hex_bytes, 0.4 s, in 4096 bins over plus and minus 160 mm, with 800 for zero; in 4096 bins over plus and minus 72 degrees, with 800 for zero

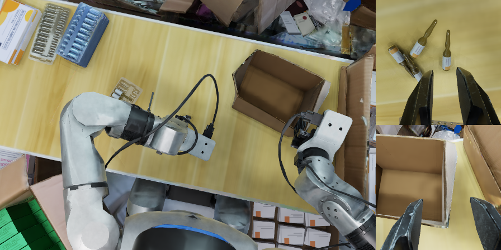R 262 707 69, 26 70 67, 93 0 -36, 46. L -29 824 47, 0 100 0, -40 0 -92, 21. Camera 866, 0 100 9, 100 0 0

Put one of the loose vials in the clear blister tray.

8008008008008008007027F38258957FA800809C08
